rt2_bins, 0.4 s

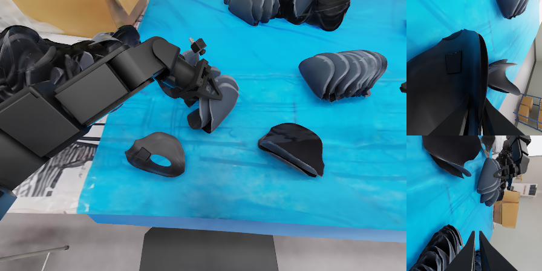R 490 -397 181, 17 88 -45, 13 43 89, 6. L 533 -8 105, -4 -77 -63, -36 -58 73, 13. Base. Camera 217 25 451, 50 0 -86, 0 -100 0

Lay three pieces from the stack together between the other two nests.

0 128 128 128 128 128 128 239 123 123 130 128 128 129 255 128 128 128
